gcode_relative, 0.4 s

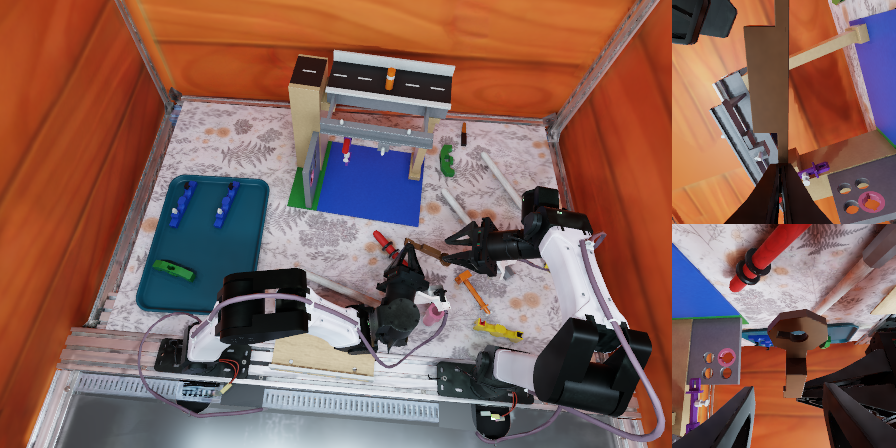R 233 -201 168, 13 77 -62, -99 17 0, 38. L 228 -116 165, 99 -17 -1, 5 38 -92, 4. Camera -135 19 940, 47 2 -88, 8 -100 2

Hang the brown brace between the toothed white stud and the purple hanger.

T1 G91 G1 X-0.9 Y10.4 Z-4.9 A0.9 B0.8 C0.1 S38.4
T2 G91 G1 X0.0 Y0.0 Z-0.5 A0.2 B0.0 C0.0 S0.0
